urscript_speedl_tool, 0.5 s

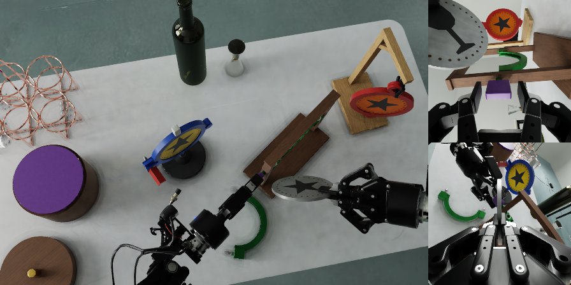R 211 792 147, -84 49 24, -6 -53 85, 7. L 87 882 186, 70 0 72, -7 100 6, 53. Camera 1011, 0 96 30, 100 0 0

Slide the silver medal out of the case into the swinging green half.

speedl(in_tool([-0.079, 0.023, -0.025, -0.14, -0.20, -0.68]), a=5) # right
rq_move(255) # right
speedl(in_tool([0.000, -0.001, 0.000, 0.00, 0.00, -0.01]), a=5) # left
rq_move(255) # left
